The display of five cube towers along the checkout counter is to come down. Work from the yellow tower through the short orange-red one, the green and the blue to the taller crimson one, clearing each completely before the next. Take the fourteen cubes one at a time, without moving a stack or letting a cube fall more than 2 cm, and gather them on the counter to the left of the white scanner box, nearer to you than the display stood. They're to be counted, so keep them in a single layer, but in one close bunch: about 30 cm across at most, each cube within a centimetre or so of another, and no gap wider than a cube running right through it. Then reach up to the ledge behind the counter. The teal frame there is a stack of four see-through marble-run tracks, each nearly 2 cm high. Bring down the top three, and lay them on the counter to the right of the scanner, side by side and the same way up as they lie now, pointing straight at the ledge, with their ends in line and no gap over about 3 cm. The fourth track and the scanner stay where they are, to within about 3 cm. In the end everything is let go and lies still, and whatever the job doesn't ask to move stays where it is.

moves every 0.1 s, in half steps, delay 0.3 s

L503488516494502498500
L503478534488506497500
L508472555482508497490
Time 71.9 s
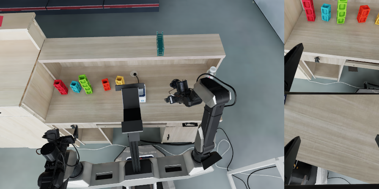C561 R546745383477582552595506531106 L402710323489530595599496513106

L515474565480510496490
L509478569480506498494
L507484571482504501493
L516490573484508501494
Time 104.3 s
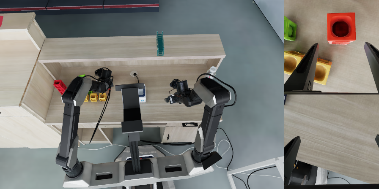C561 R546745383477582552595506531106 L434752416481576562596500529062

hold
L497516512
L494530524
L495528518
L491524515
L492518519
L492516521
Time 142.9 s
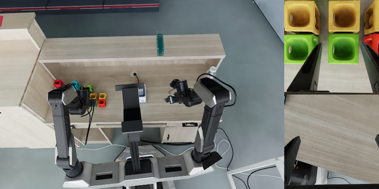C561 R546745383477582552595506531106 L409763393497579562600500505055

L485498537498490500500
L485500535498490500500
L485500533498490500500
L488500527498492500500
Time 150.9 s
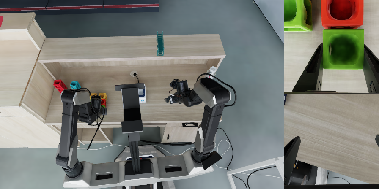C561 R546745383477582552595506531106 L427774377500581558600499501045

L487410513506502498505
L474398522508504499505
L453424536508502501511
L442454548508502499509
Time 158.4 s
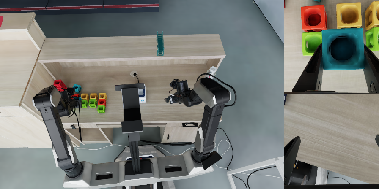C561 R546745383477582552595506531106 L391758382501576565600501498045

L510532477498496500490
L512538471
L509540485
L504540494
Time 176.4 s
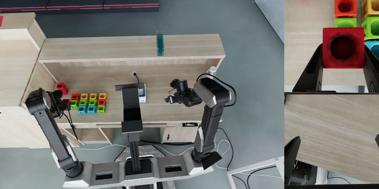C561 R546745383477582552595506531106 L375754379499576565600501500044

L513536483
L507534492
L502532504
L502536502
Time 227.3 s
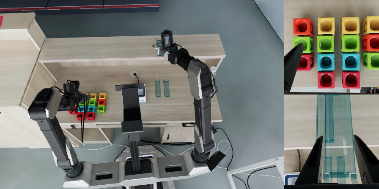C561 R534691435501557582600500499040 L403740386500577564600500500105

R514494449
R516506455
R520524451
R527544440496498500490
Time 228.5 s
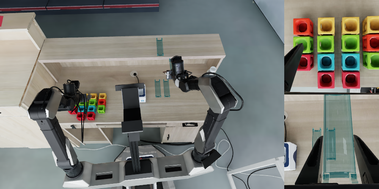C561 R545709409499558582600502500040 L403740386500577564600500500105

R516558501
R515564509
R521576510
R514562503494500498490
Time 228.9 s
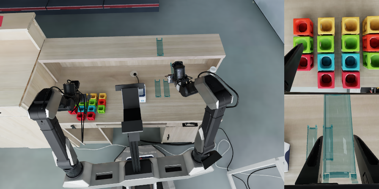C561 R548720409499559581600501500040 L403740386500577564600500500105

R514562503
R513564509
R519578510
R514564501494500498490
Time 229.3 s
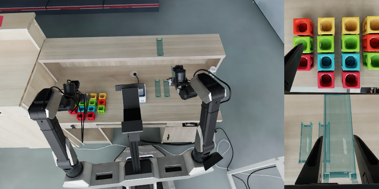C561 R551731411499559581600501500040 L403740386500577564600500500105

R514564501494500498490
R512566507
R515578507
R512566497492500497490
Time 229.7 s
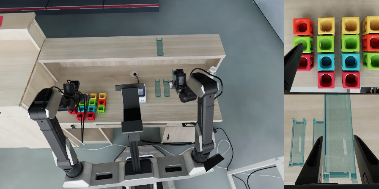C561 R554742413499559581600501500040 L403740386500577564600500500105

R510564499494500498490
R510564505
R512572505
R510566497494500498490
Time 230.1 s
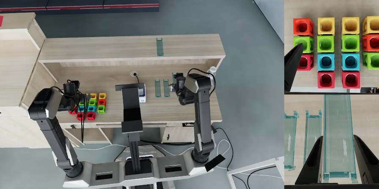C561 R556753414499560580600501500040 L403740386500577564600500500105

R504552498
R500540500
R500536502
R500524500
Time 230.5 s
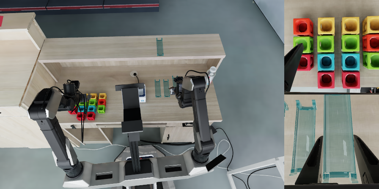C561 R557764414499560580600501500040 L403740386500577564600500500105

R502522498
R502518500
R502518502
R500518500
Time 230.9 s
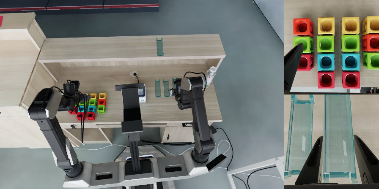C561 R557770414499560580600501500040 L403740386500577564600500500105

R500518500
R500516502
R500514502
R500508502
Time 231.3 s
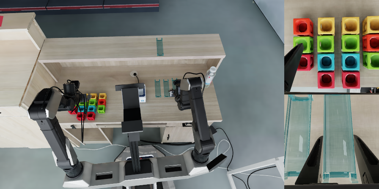C561 R557772415499560580600501500040 L403740386500577564600500500105

hold
hold
hold
R500498500500500500515
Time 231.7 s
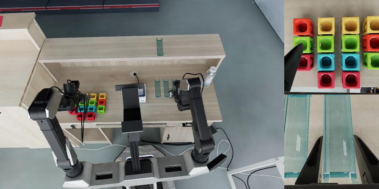C561 R557774415499560580600501500040 L403740386500577564600500500105

R500498500500500500515
R500478500500500500511
R500458500
R500420494502500500520
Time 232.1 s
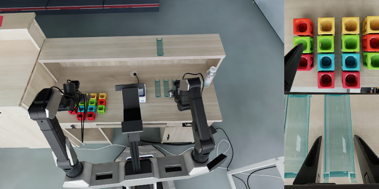C561 R557774415499560580600501500048 L403740386500577564600500500105

R499394490504500500520
R498386478504500500540
R496388470506500502534
R494416471504500502520
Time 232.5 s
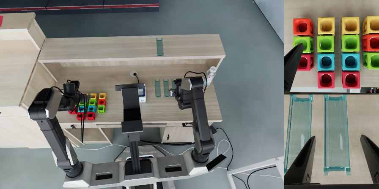C561 R558767413500561579600500500067 L403740386500577564600500500105

R496440480
R495466490
R496488494
R496498498
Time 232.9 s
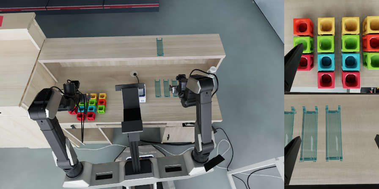C561 R558749409500560580600500500105 L403740386500577564600500500105

R496500496
R496500496
R496502496
hold
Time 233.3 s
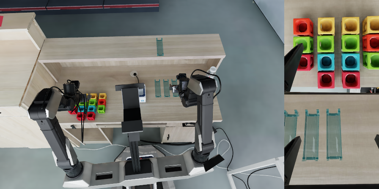C561 R558746408500559581600501500105 L403740386500577564600500500105

hold
hold
hold
hold
hold
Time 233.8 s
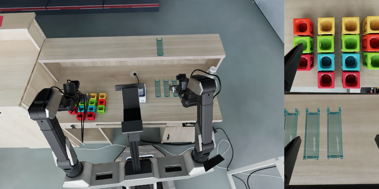C561 R558747408500559580600501500105 L403740386500577564600500500105

hold
hold
hold
hold
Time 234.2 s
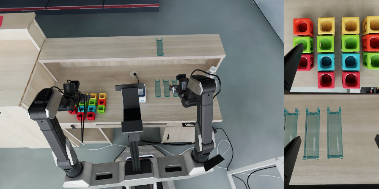C561 R558747408500559580600501500105 L403740386500577564600500500105

hold
hold
hold
hold
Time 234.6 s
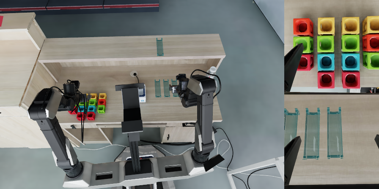C561 R558747407500560580600501500105 L403740386500577564600500500105

done
